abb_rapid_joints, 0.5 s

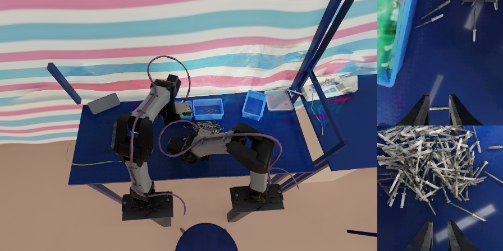R joints 62 104 56 -44 38 87, 224 -26 42, 53 -32 -78, -43 -90 7, 13. L joints -20 106 83 -68 0 49, 322 113 110, 0 -1 -100, -93 -36 0, 17. Camera -172 44 973, 48 -1 -88, -6 -100 -2
T_ROB_R: MoveAbsJ [62.1,104.4,56.1,-44.3,38.4,87.3], vmax, fine, tool0;
T_ROB_R: g_MoveTo 13.5;
T_ROB_L: MoveAbsJ [-20.0,105.5,83.5,-67.6,0.2,49.1], vmax, fine, tool0;
T_ROB_L: g_MoveTo 17.2;

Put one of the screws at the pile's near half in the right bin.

T_ROB_R: MoveAbsJ [62.3,103.9,54.8,-43.6,40.2,87.6], vmax, fine, tool0;
T_ROB_R: g_MoveTo 14.8;
T_ROB_L: MoveAbsJ [-19.8,105.3,82.4,-67.6,0.0,48.4], vmax, fine, tool0;
T_ROB_L: g_MoveTo 18.1;
